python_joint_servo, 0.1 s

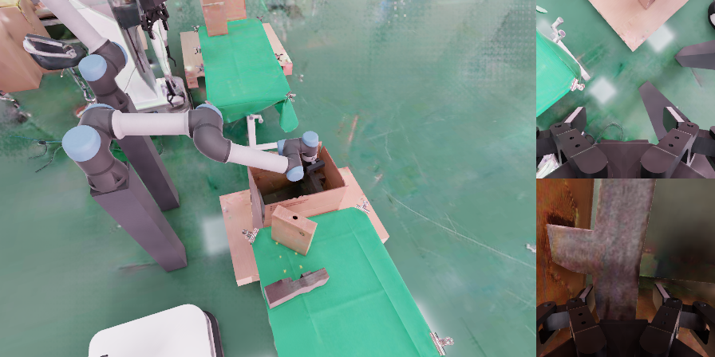R joints -191 5 21 -121 -89 71, 904 -281 21, 8 0 -100, -99 -15 -8, 63. L joints -205 -118 115 -90 -90 18, 332 241 624, 3 -1 -100, -69 -73 -1, 85. Camera 430 -1066 1187, 18 57 -80, 96 -30 0
right.servo_j([-3.327, 0.090, 0.374, -2.119, -1.549, 1.231])
right.gripper.move(0.063)
left.servo_j([-3.577, -2.053, 2.013, -1.565, -1.570, 0.319])
left.gripper.move(0.085)

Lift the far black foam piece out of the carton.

right.gripper.move(0.059)
